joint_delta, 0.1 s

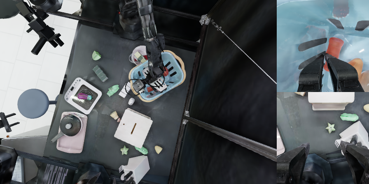R joints -45 -47 39 14 76 -34, 95 -295 234, 7 41 -91, 99 -16 0, 57. L joints 33 7 34 -14 23 86, 218 117 44, 15 -42 -90, -72 57 -39, 0. Camera 145 48 758, -1 4 -100, 97 23 0

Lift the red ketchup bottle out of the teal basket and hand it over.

L504509487501518496500
